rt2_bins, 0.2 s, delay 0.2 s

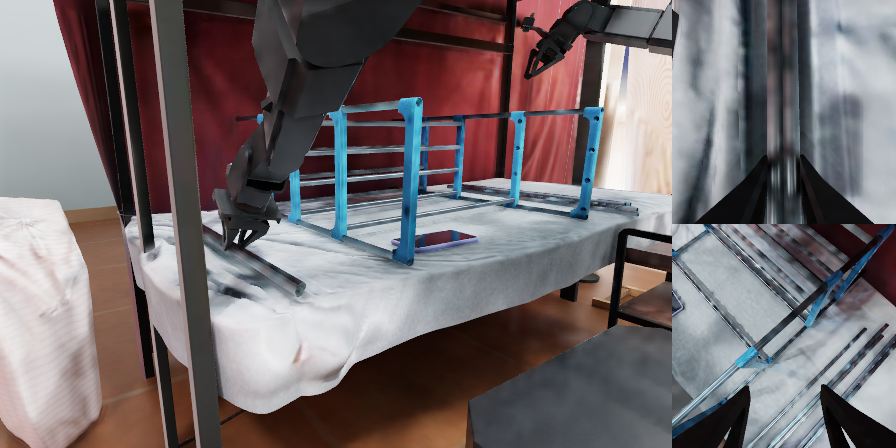R 514 -336 360, 36 45 -81, 77 -64 -1, 54. L 479 519 23, 49 19 -85, 4 -98 -19, 23. Camera -186 717 210, 83 -51 -22, -52 -85 -1

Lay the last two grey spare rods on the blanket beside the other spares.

0 128 129 128 128 128 128 114 128 128 136 119 128 129 253
